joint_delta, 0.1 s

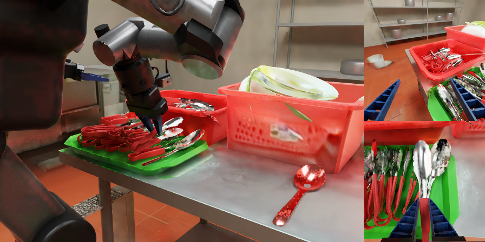R joints -58 -42 77 -131 -26 91 -1, 301 -43 92, 44 12 -89, 22 -98 -3, 19. L joints 29 11 28 -130 -97 -45 -34, 342 318 203, 94 -24 -25, -25 -97 1, 101. Camera -234 -723 352, 66 71 -26, 73 -68 0

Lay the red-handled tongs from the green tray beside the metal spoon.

R503468494468495501501481
